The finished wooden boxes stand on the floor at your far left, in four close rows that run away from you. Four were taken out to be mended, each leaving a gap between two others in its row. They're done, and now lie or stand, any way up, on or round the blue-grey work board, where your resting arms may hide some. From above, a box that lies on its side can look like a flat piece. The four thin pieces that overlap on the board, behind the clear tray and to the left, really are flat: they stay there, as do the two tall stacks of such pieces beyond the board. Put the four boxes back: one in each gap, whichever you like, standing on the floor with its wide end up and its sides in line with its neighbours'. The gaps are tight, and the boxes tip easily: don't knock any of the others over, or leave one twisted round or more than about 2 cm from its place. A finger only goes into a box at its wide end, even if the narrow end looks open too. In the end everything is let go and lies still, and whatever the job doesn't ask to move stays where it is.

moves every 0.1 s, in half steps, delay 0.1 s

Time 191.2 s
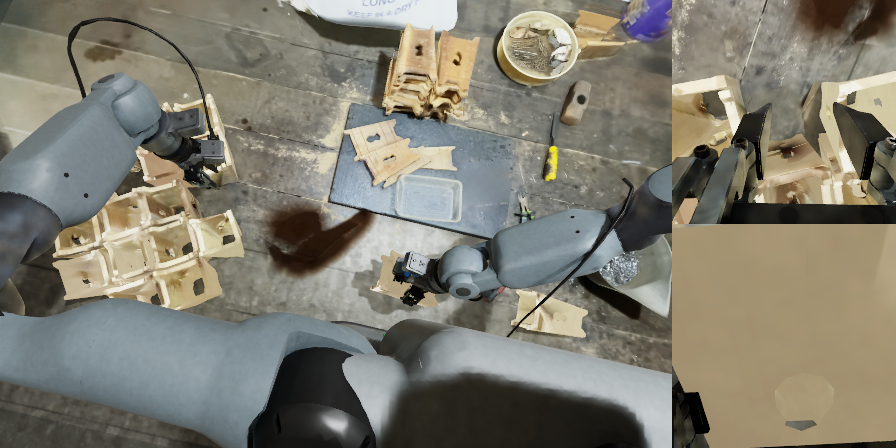C578 R551748260481598497534509594082e634616279 L440709315522597491514487402043e417585248

R445458536498496525490 L569484487489508497500
R448458539498498525490 L567486486491506496500
R448458539498498525490 L567484486491506496500
R448458539498498525490 L567482488489506497500e521470544
R448458539498498525490e524504488 L568482490489508498500e524468548
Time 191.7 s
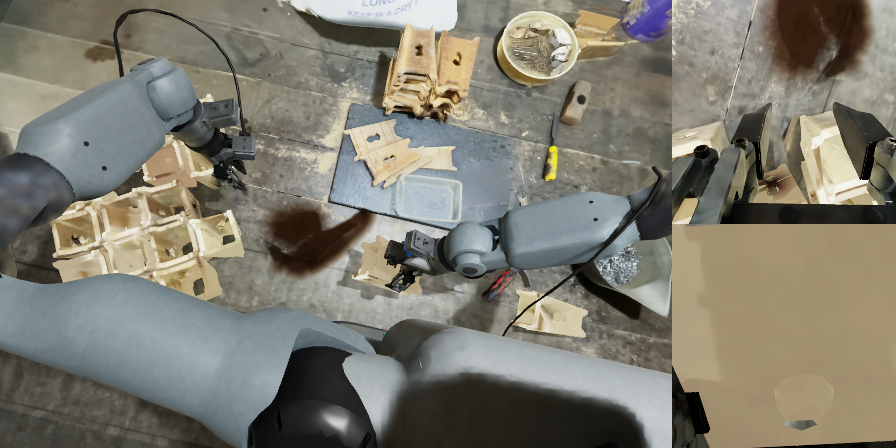C578 R537738267459591492527520594082e638611279 L458704313525595481508478403043e421578257

R448460541499498523490e525514484 L565484488489508498500
R445460538497500523490 L567484488491508496500
R443458536496498526490 L567482488491508496500
R445458538498498525490 L569482487489506497500
R448460541498498525490e511526485 L567482488489506498500
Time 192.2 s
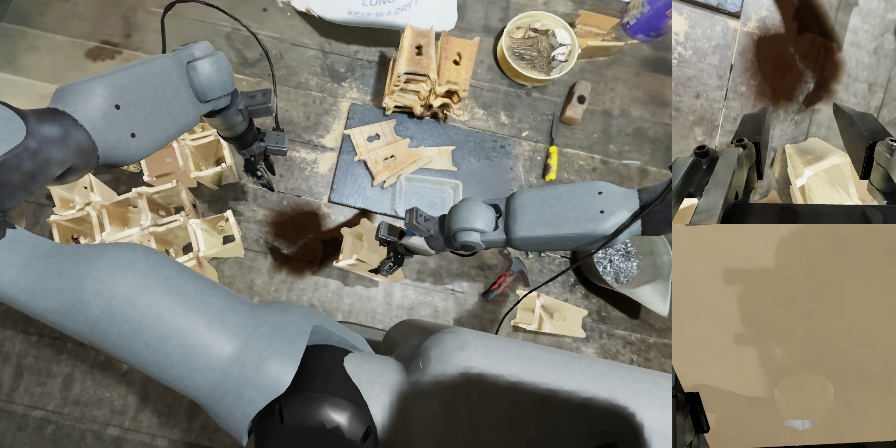C578 R524728276441580489519528594082e641613278 L475699311526592471502470405043e428572268

R445458536498498525490e510534483 L565482488491508498500
R447460537498500525490 L565482488491508496500
R451462535497498523490 L559484490491506496500
R465474525497498515490 L539490493494504499500
R472478521499500513490e500524490 L531492492494504499500
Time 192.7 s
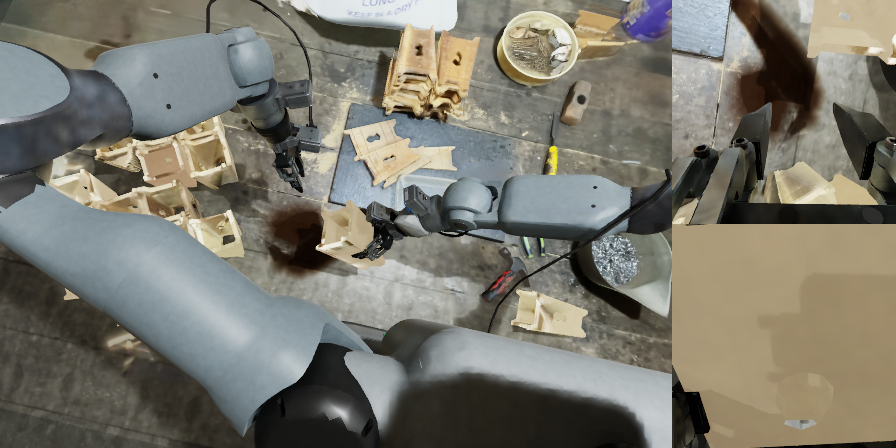C578 R512719283427567485511533594082e641618276 L489695309526589464496464407043e434570277

R472478519499500513490e501528487 L531492492494504499500
R476480518498500511490 L528492495
R479482517500500510490 L522492497496502499500
R480482511500500508490 L517494496
R489490505 L510498498
